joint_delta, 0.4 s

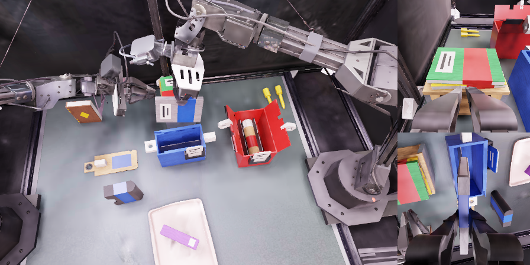R joints -33 17 -20 17 83 -28, 211 -38 230, -17 30 -94, -98 5 19, 11. L joints 53 20 23 -100 40 126, 321 41 120, 6 -91 -40, -100 -7 0, 3. Camera -122 -38 732, 43 -6 -90, -14 -99 0

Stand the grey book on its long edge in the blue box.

R554517499424490501489 L500500500500500500499
